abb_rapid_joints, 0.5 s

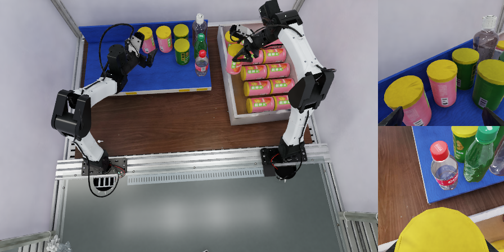R joints 13 115 118 -78 -42 -53, 390 -197 237, 5 69 -73, 95 -25 -17, 69. L joints -21 103 61 30 14 9, 481 171 205, 79 -57 -21, -60 -80 -9, 87. Camera -181 21 1031, 32 -1 -95, -6 -100 -1
T_ROB_R: MoveAbsJ [12.7,115.1,118.0,-77.8,-41.7,-52.8], vmax, fine, tool0;
T_ROB_R: g_MoveTo 69.2;
T_ROB_L: MoveAbsJ [-21.0,103.0,60.6,29.7,14.5,8.6], vmax, fine, tool0;
T_ROB_L: g_MoveTo 87.1;

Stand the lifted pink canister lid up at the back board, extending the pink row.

T_ROB_R: MoveAbsJ [35.9,106.1,121.3,-67.9,-36.5,-34.8], vmax, fine, tool0;
T_ROB_R: g_MoveTo 58.1;
T_ROB_L: MoveAbsJ [-26.4,92.5,71.5,-12.2,50.9,28.4], vmax, fine, tool0;
T_ROB_L: g_MoveTo 93.0;
